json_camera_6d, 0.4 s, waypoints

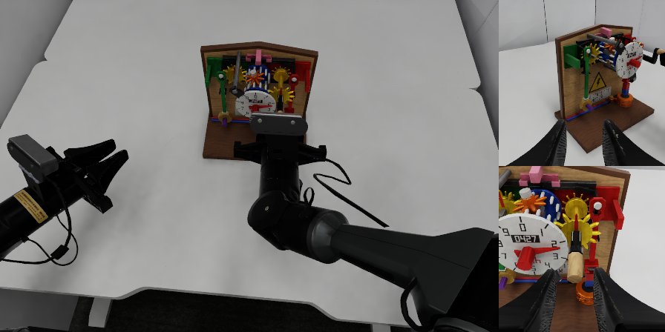R 53 -70 621, 7 -64 76, 100 5 -4, 25. L -216 -22 569, 62 -58 53, 77 55 -32, 24. Camera 702, 0 -50 -87
{"right": {"position": [0.053, -0.070, 0.621], "rotation": [0.013, -0.764, -0.645, 0.998, 0.053, -0.042], "gripper": 0.025}, "left": {"position": [-0.216, -0.022, 0.569], "rotation": [0.106, -0.607, -0.787, 0.774, 0.548, -0.318], "gripper": 0.024}}

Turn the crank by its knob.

{"right": {"position": [0.054, -0.078, 0.625], "rotation": [0.023, -0.765, -0.644, 0.997, 0.062, -0.038], "gripper": 0.026}, "left": {"position": [-0.216, -0.022, 0.569], "rotation": [0.106, -0.608, -0.787, 0.773, 0.548, -0.319], "gripper": 0.026}}
